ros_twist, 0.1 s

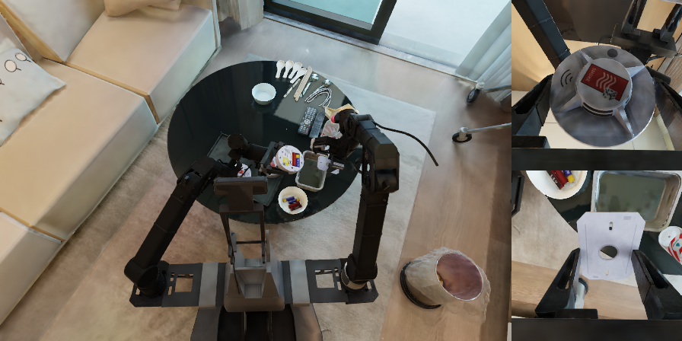R 356 -287 225, 2 19 -98, 97 -23 -3, 51. L 341 -132 274, -39 -90 18, 91 -41 -10, 95. Camera -144 -14 1129, 47 -1 -88, -2 -100 0

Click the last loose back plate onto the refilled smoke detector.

right_twist: {linear: {x: -0.026, y: 0.173, z: 0.198}, angular: {x: 0.36, y: -0.11, z: 0.15}}
right_gripper: {position: 0.010}
left_twist: {linear: {x: 0.000, y: 0.000, z: 0.000}, angular: {x: 0.00, y: 0.00, z: 0.00}}
left_gripper: {position: 0.053}
